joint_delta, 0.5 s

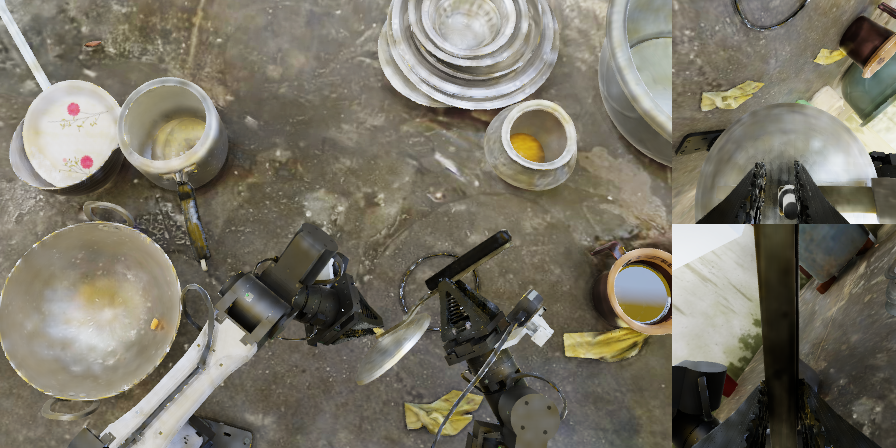R joints 5 58 31 36 -38 54, 324 -101 304, 73 67 10, 50 -43 -75, 20. L joints -24 84 70 -48 46 -75, 255 -16 206, 0 -79 -62, 62 -48 61, 20. Camera 186 22 1095, 22 6 -97, 26 -97 0

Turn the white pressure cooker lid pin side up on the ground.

R504502504486507489480 L499495498507506496480
